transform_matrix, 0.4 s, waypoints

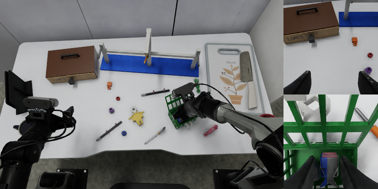R 275 -146 49, 28 13 -95, 43 -90 0, 31. L 223 291 222, 74 -8 -66, -11 -99 0, 61. Camera 3 -5 844, 40 4 -92, 0 -100 -4
right matrix: 0.861 0.427 0.276 0.275 0.408 -0.904 0.126 -0.146 0.303 0.004 -0.953 0.049; gripper: 0.031
left matrix: 0.659 -0.106 0.745 0.223 -0.068 -0.994 -0.081 0.291 0.749 0.002 -0.663 0.222; gripper: 0.061

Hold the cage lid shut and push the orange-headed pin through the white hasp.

right matrix: 0.865 0.424 0.269 0.273 0.406 -0.906 0.122 -0.147 0.295 0.004 -0.955 0.079
left matrix: 0.666 -0.104 0.738 0.223 -0.068 -0.995 -0.079 0.291 0.742 0.002 -0.670 0.222; gripper: 0.060
